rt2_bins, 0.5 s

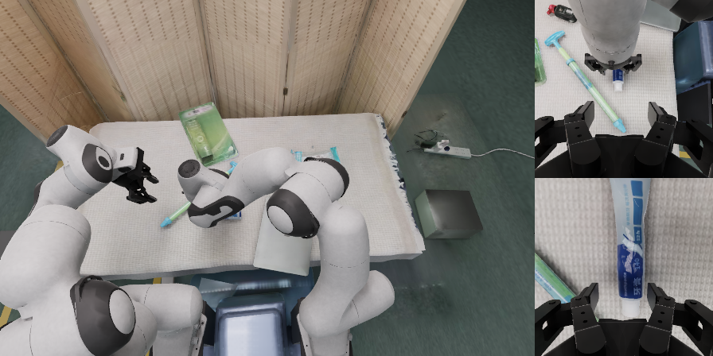R 396 190 69, 3 1 -100, -99 -10 -3, 55. L 361 317 305, 3 -42 -91, -100 -7 0, 60. Camera -115 -22 1198, 50 -3 -86, -2 -100 2

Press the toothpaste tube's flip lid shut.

0 128 128 143 128 129 128 89 128 128 128 128 128 128 76
